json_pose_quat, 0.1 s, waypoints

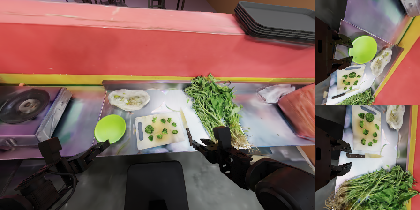R 254 -225 76, 49 5 -87, 12 -99 1, 39. L 267 285 94, 61 -25 -75, 16 -89 42, 37. Camera 179 46 640, 49 -8 -87, -6 -100 6
{"right": {"position": [0.254, -0.225, 0.076], "rotation": [0.013, -0.965, -0.058, -0.256], "gripper": 0.039}, "left": {"position": [0.267, 0.285, 0.094], "rotation": [0.182, 0.924, 0.144, 0.303], "gripper": 0.037}}

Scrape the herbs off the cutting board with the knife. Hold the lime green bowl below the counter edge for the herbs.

{"right": {"position": [0.281, -0.214, 0.063], "rotation": [0.007, -0.988, -0.052, -0.142], "gripper": 0.038}, "left": {"position": [0.276, 0.351, 0.083], "rotation": [0.264, 0.899, 0.297, 0.184], "gripper": 0.036}}
